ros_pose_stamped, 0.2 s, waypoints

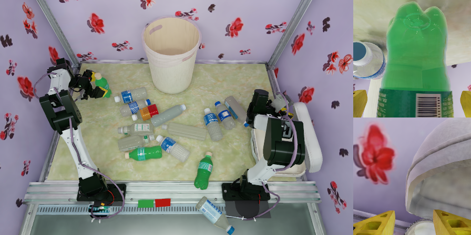R 316 -511 142, 14 -97 -18, -97 -17 18, 36. L 510 365 88, 36 -67 -65, 87 49 -2, 89. Camera -165 0 946, 49 -1 -87, -1 -100 1
right_pose: {position: {x: 0.3160, y: -0.5112, z: 0.1416}, orientation: {x: 0.623, y: -0.447, z: 0.443, w: 0.464}}
right_gripper: {position: 0.0359}
left_pose: {position: {x: 0.5095, y: 0.3653, z: 0.0882}, orientation: {x: 0.453, y: 0.786, z: -0.220, w: 0.357}}
left_gripper: {position: 0.0895}

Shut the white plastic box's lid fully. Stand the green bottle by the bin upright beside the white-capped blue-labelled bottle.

right_pose: {position: {x: 0.3232, y: -0.4736, z: 0.1852}, orientation: {x: 0.589, y: -0.443, z: 0.466, w: 0.490}}
right_gripper: {position: 0.0363}
left_pose: {position: {x: 0.4958, y: 0.3764, z: 0.1060}, orientation: {x: 0.461, y: 0.783, z: -0.227, w: 0.349}}
